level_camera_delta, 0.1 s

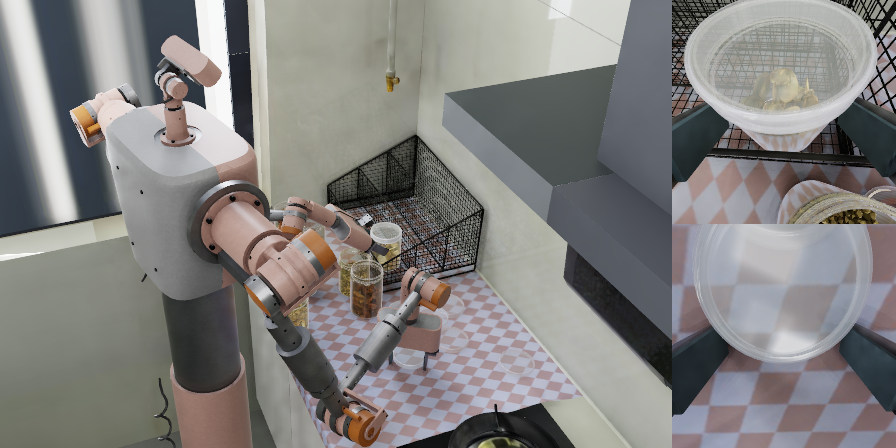R 173 1337 1371, 4 99 16, 97 0 -25, 76. L 109 1244 1727, 70 64 32, 41 0 -91, 77. Camera 1354, 0 56 83, 100 0 0

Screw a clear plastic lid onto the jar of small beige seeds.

R500492498500498500494 L500500500500500500501
